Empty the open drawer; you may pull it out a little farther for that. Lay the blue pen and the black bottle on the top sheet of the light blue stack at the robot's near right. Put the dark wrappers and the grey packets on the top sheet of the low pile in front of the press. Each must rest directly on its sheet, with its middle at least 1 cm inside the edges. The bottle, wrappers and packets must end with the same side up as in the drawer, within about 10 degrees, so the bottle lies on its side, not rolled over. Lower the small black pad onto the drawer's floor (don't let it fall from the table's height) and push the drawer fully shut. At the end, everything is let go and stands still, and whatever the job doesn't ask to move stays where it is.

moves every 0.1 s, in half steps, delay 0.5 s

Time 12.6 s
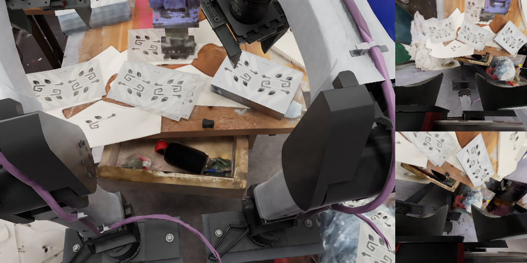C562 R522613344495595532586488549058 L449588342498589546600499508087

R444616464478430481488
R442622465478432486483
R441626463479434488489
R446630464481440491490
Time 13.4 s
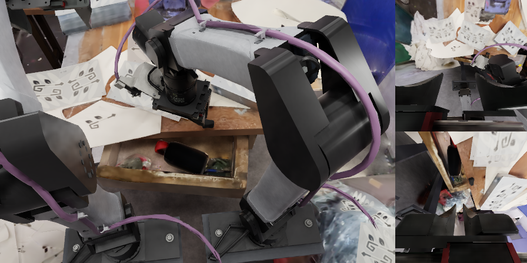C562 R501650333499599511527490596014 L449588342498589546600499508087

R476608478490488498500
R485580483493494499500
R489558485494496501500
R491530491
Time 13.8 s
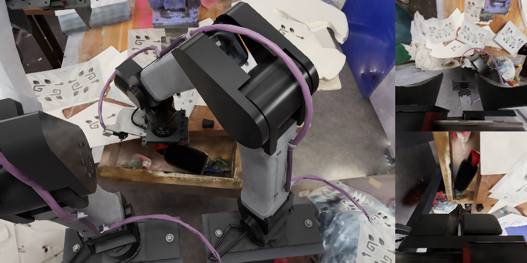C562 R492673329500600504501496600000 L449588342498589546600499508087

R493514490
R494506492
R494506492
R494506492
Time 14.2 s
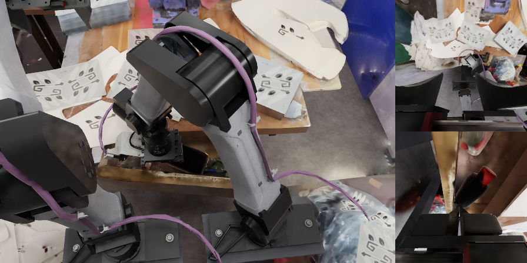C562 R489691327501600501495499600000 L449588342498589546600499508087

R494506492
R497504493
R497504495
hold
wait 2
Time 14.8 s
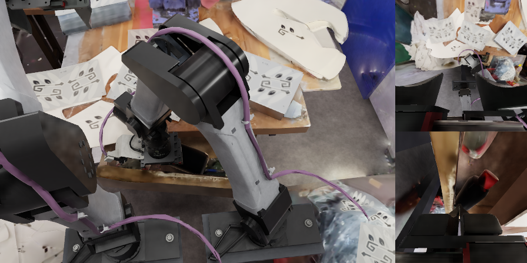C562 R488693327501600500494500600000 L449588342498589546600499508087

hold
hold
R495512498
R485524496
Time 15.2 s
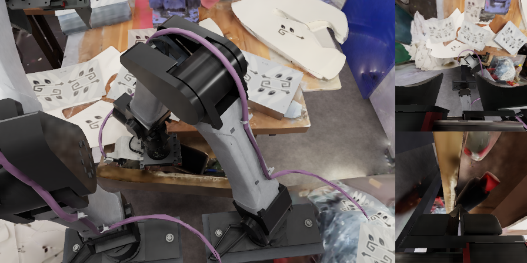C562 R488693326500600499494501600000 L449588342498589546600499508087

R487542495
R489552501
R488540499
R491540491
R488540466
R487538440495502503500
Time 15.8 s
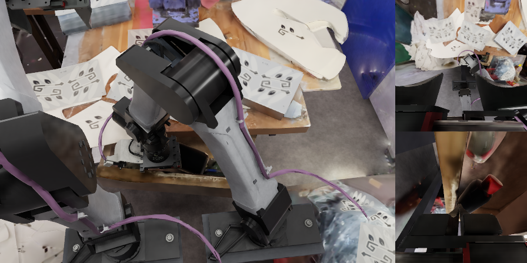C562 R487697325501600499492501600000 L449588342498589546600499508087

R484538413489502505500
R482538389480504509500
R480538372469508514500
R477538361461510516500
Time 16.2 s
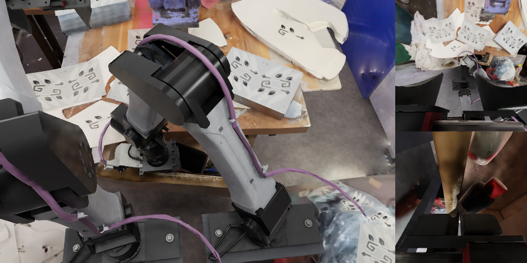C562 R487699325503600503493498600000 L449588342498589546600499508087

R479538369457512516500
R479538379457512516500
R481538397457514516500
R482538409457512516500
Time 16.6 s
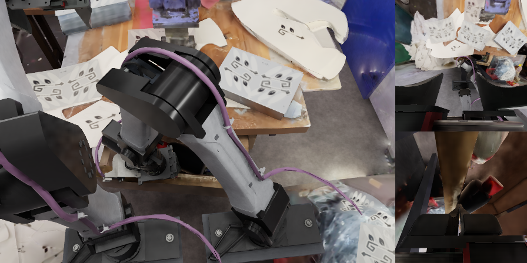C562 R487699323508598518488483598000 L449588342498589546600499508087

R479522422456512518500
R474508430457510522500
R475488437457510522514
R478468448461510520505
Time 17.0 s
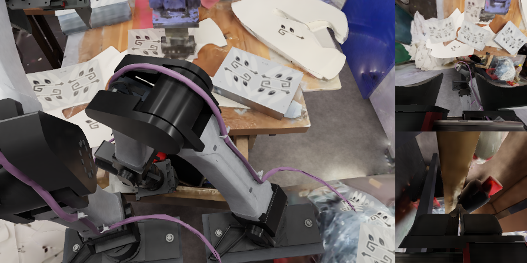C562 R486699315508598520488482597000 L449588342498589546600499508087

R505464463468508517500
R529462487480508514500
R551472501485508516509
R564482505488504517509
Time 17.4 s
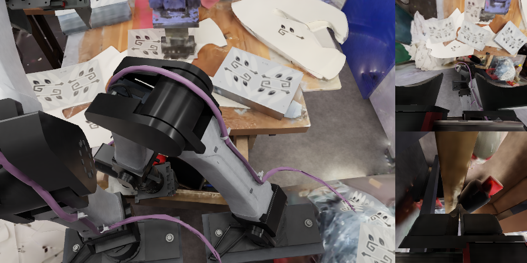C562 R486699313506599516489485598001 L449588342498589546600499508087

R571488507490502520512
R570488509490500522507
R567488511490498522510
R563490513490496522506
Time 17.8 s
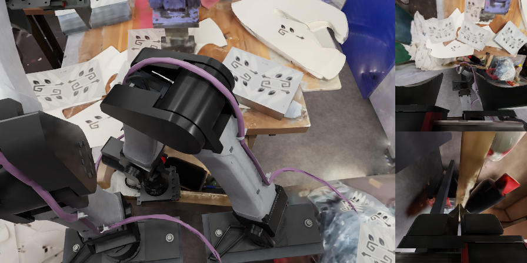C562 R489695306501600498494502600002 L449588342498589546600499508087

R546492514494492520506
R534494515499490521500
R511492515501490517500
R499492516503492512500
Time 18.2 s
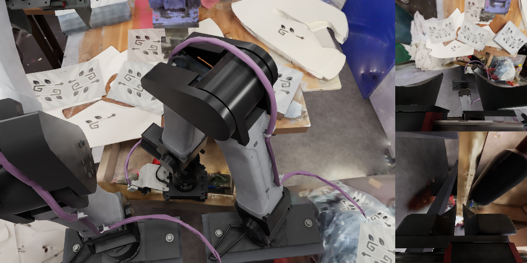C562 R504695304494599490501510600016 L449588342498589546600499508087

R490492516504494509500
R491492518506498508500
R491492518505500506500
R492492517505500506500
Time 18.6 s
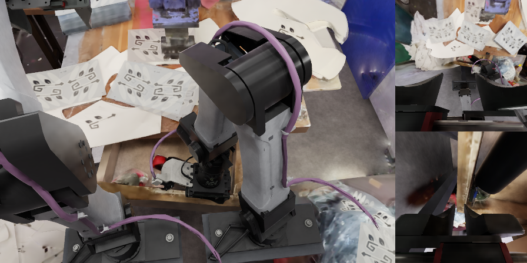C562 R514695304487598484501517599023 L449588342498589546600499508087

R493494514504500505500
R495496509
R496498506
R498498505
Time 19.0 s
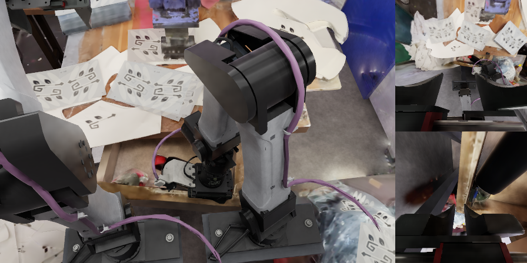C562 R514694304485597483497517599023 L449588342498589546600499508087

R498498505
R498500505
R498500505
R497500503
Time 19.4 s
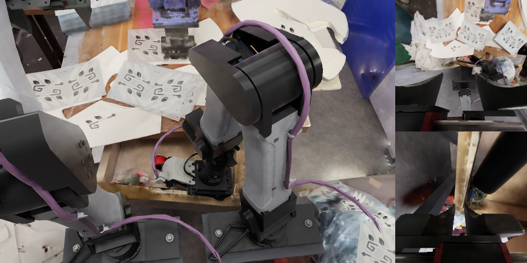C562 R513694306483597485497515599023 L449588342498589546600499508087

R497500503
hold
hold
hold
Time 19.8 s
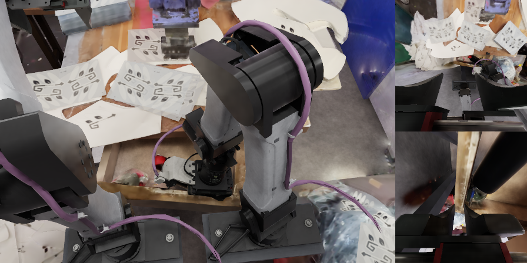C562 R514694306483597485497515599023 L449588342498589546600499508087

hold
R503502505498502496500
R505502511497502493500
R508504512498502490500
